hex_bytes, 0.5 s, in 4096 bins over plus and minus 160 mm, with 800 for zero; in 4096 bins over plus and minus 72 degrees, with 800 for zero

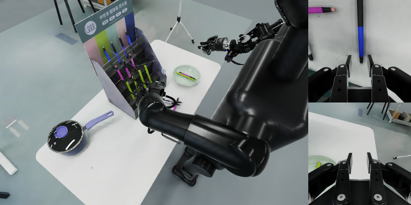R 299 653 862, -65 49 58, 52 -27 81, 30. L 17 825 461, 4 99 11, -34 12 -93, 32. Camera 860, 0 84 55, 100 0 0

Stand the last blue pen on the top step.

800800800800800800A8F7F780486E8007FC802A42
